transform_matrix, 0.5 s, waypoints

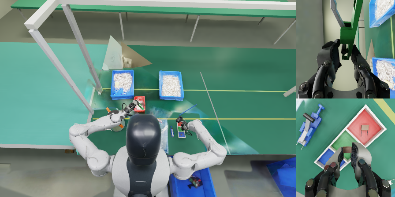R 422 -399 61, 29 27 -92, 70 -72 1, 16. L 545 68 335, 72 -70 2, 6 3 -100, 19. Camera -108 -20 1408, 55 -1 -84, 2 -100 2
right matrix: 0.656 0.698 0.287 0.422 0.642 -0.716 0.273 -0.399 0.396 0.005 -0.918 0.061; gripper: 0.016
left matrix: -0.696 0.061 0.715 0.545 -0.715 0.034 -0.699 0.068 -0.067 -0.998 0.020 0.335; gripper: 0.019

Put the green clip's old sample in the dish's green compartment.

right matrix: 0.656 0.699 0.283 0.422 0.643 -0.715 0.274 -0.397 0.394 0.002 -0.919 0.043; gripper: 0.000
left matrix: -0.697 0.062 0.715 0.545 -0.714 0.033 -0.699 0.068 -0.067 -0.998 0.021 0.335; gripper: 0.006
